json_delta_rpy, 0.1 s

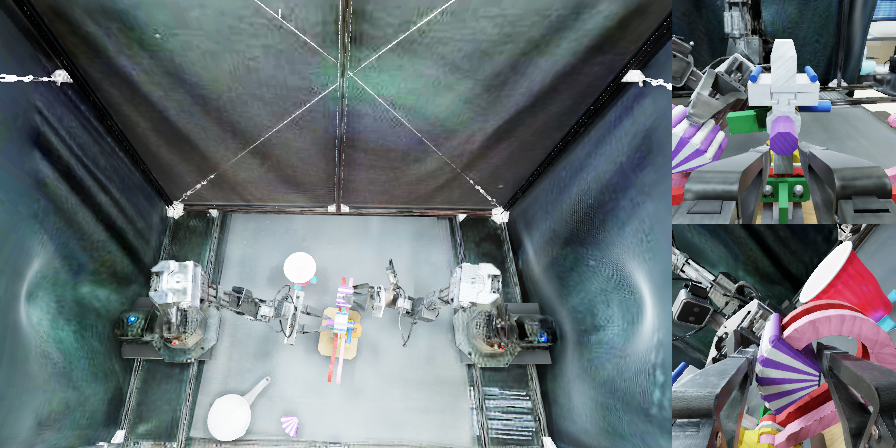R 88 -25 126, 20 98 8, 62 -6 -78, 43. L 0 28 132, -15 -99 -2, -99 15 0, 19. Camera -219 16 1240, 44 -1 -90, 1 -100 1

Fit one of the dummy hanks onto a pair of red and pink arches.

{"right": {"position": {"x": 0.2, "y": 0.3, "z": 0.3}, "rotation": {"roll": 0.1, "pitch": 0.8, "yaw": 0.0}, "grip": 0.00}, "left": {"grip": 0.14}}
